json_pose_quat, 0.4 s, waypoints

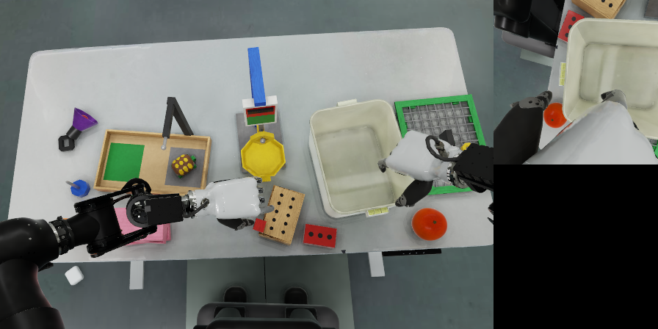R 341 -262 132, -18 9 -98, 95 28 -15, 60, tips 42 84 228, 50 164 224, 11 109 168, -6 123 161, -22 138 155. L 308 10 16, -4 -50 -86, 50 -76 42, 46, tips -42 89 230, -51 154 229, -16 105 170, 1 120 164, 17 134 159. Camera 160 -10 869, 29 5 -96, 1 -100 -5
{"right": {"position": [0.341, -0.262, 0.132], "rotation": [0.101, -0.599, -0.794, 0.020], "gripper": 0.060, "thumb": [0.042, 0.084, 0.228], "index": [0.050, 0.164, 0.224], "middle": [0.011, 0.109, 0.168], "ring": [-0.006, 0.123, 0.161], "little": [-0.022, 0.138, 0.155]}, "left": {"position": [0.308, 0.010, 0.016], "rotation": [0.247, 0.933, 0.246, -0.087], "gripper": 0.046, "thumb": [-0.042, 0.089, 0.230], "index": [-0.051, 0.154, 0.229], "middle": [-0.016, 0.105, 0.170], "ring": [0.001, 0.120, 0.164], "little": [0.017, 0.134, 0.159]}}

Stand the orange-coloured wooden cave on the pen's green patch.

{"right": {"position": [0.341, -0.263, 0.132], "thumb": [0.041, 0.083, 0.228]}, "left": {"position": [0.312, 0.021, 0.019], "rotation": [0.246, 0.934, 0.246, -0.085], "gripper": 0.045}}
